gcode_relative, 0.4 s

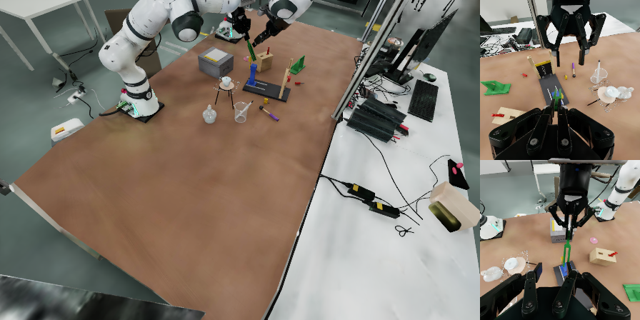R 436 -46 313, -61 13 -79, 20 98 1, 58. L 344 15 292, 60 -19 -78, -28 -96 2, 10. Camera 860 -1147 876, -22 54 -81, 89 46 7

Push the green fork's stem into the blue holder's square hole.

T1 G91 G1 X0.0 Y0.0 Z0.0 A0.0 B0.0 C0.0 S58.1
T2 G91 G1 X-2.2 Y-20.5 Z3.5 A-1.5 B-4.0 C0.9 S0.0
